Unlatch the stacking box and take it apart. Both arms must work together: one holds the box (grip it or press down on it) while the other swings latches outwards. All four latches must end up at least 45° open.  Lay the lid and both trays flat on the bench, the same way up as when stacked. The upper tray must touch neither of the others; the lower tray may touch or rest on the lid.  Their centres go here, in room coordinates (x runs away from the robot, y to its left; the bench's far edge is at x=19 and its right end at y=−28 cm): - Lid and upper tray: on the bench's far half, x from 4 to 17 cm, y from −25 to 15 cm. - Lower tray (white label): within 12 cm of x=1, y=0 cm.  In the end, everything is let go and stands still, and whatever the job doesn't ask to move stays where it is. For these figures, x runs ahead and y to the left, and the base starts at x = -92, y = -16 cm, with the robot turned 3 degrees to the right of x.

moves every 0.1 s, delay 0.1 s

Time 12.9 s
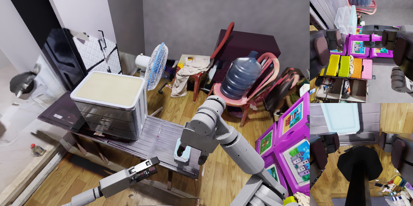C547 R549705335499600501590502457101e592639279 L501704324589510545510401502102e359646224 E500547

B520499513
B520499513
B520499514
B520499514
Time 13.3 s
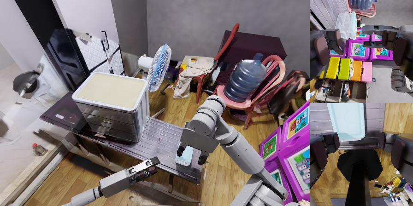C547 R548704334499600501590502457101e591638279 L500704323589510545510401502102e358645223 E500547

B520498514
B520498514
B520498514
B520498514
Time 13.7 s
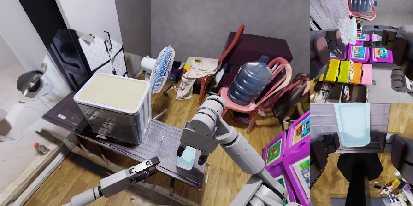C547 R552702336499600501591502458101e595637281 L504702324588510546510401502102e363644223 E500547

B520499513
B520499513
B520499514
B520498514
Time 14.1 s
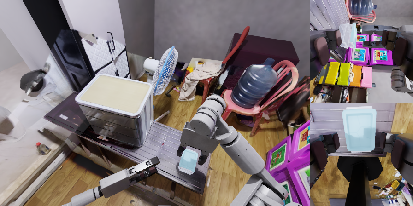C546 R549700336499600501591502458101e592635281 L501700325589510545510401502102e359642224 E500547

B520498514
B515499510
B510500507
B505500504
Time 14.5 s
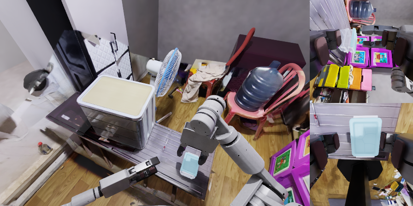C547 R550704337499600501591502458101e594638281 L502703325588510546510401502102e362645223 E500547

hold
hold
hold
hold
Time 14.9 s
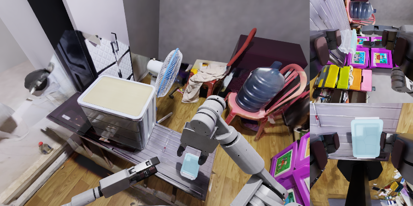C547 R550704336499600501591502458101e594638281 L503703324588510546510401502102e362645223 E500547

R503504496
R505507492
R505507492
R505507492e513502498
R505508491e514502498
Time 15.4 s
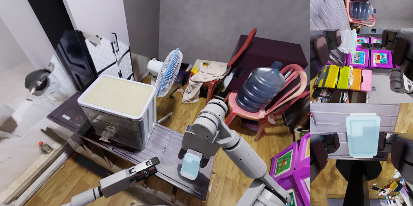C547 R552707333499600501591501458101e596640278 L503703324588510546510401502102e362645223 E500547

R507508492499500499500
R503509495
R500510499
R500507500
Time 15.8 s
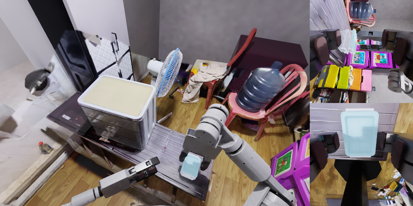C547 R554710331499600500591501458101e600641277 L503703324588510546510401502102e362645223 E500547

R501506500
R500507500e508500500
R500507499e508500500
R502507500
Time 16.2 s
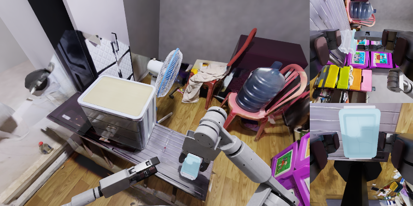C547 R553713331499600500591501458101e602641276 L503703324588510546510401502102e362645223 E500547

R501507500
R500506500
R500505499
R500503499
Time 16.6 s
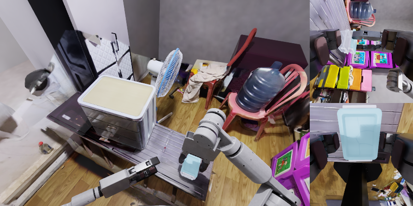C547 R554715331499600500591501458101e603642276 L503703324588510546510401502102e362645223 E500547

R500501500500500500460
R500500500500500500460
R500500500500500500460
R500500500500500500460
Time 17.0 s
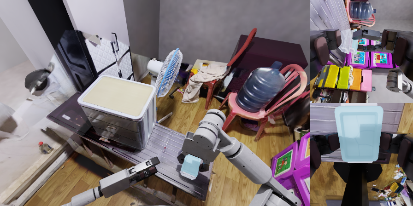C547 R553716331499600500591501458079e603642275 L503703324588510546510401502102e362645223 E500547

R500500500500500500460
R500500500500500500460
R500494500
R500488500
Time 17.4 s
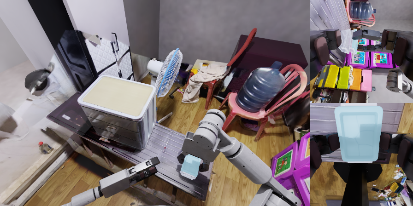C547 R554716331500600500591500458079e603642276 L503703324588510546510401502102e362645223 E500547

R500486501
R499492501
R499498501
Re505499502
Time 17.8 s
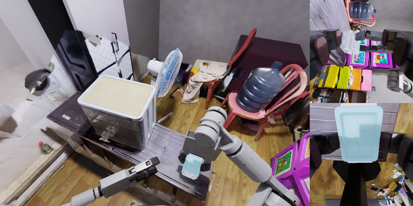C547 R555713330500600500591500458079e602641277 L503703324588510546510401502102e362645223 E500547

Re505499502
hold
hold
hold
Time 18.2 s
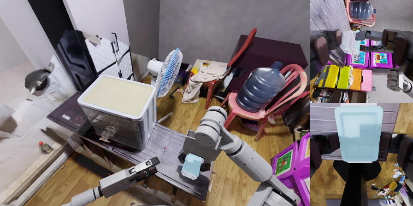C547 R554712330500600500591500458079e603641277 L503703324588510546510401502102e362645223 E500547

hold
R499500500500501500490e501500501
R494500501500505500490e498499502
R488501502500510500490e494497505
R483501504500514501490e492496507
R480501504499517500490e490495509
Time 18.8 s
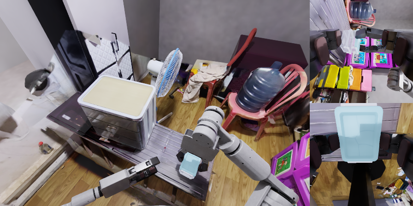C547 R551712331499600500585501448079e601640279 L503703324588510546510401502102e362645223 E500547

R478501504499519500490e487493510
R477501505500520500490e488493509
R478501505500520499490e487493510
R479500504500519499490e487492509
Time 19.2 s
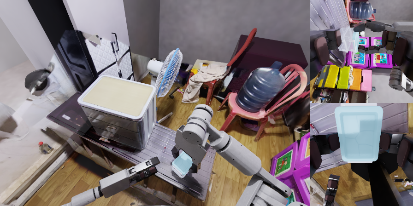C547 R541713333499600499566500425079e596637283 L503703324588510546510401502102e362645223 E500547

R481499504500518500490e489493508
R485500503500515500490e491494507
R489500502500511499490e493495505
R493500501500506500490e495497503
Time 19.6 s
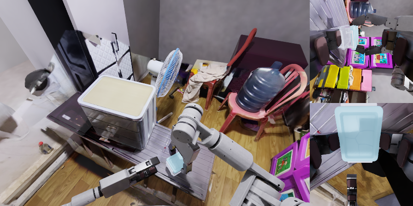C547 R534713334499600499545500411079e592635286 L503703324588510546510401502102e362645223 E500547

R497500501e499499501
hold
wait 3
R500502500 L504499499
R499504500 L507500498
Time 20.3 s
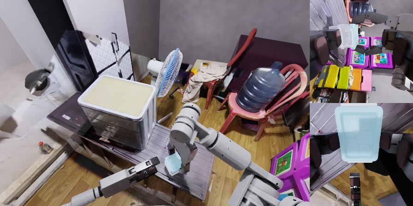C547 R532713334499600499542500409079e591634286 L503703324588510546510401502102e362645223 E500547

R499504500 L508499498
R500503500e507496507 L507499498
R500503500e509495509 L506499498
R502502502 L505499498500501500500
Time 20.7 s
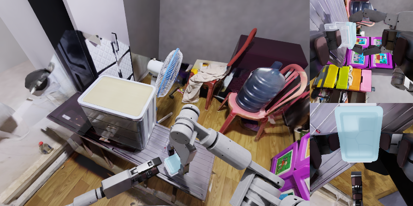C547 R532715334499600499542499409079e592634287 L505703324588510546510401503102e364646222 E500547

R501502501 L504499499
R500502500500501499490 L504499499
R500502500 L505499499
R500502500e508496507 L504500499
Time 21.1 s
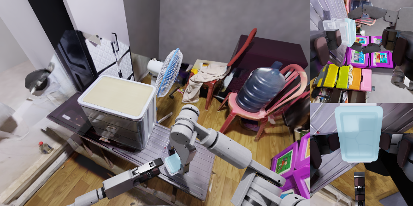C547 R532716334499600499541499409079e594633288 L507703323589510545510401503102e364646222 E500547

R500502500e510495508 L504500499
R503502502 L503500498
R501501501 L503499499
R500501500 L503500499
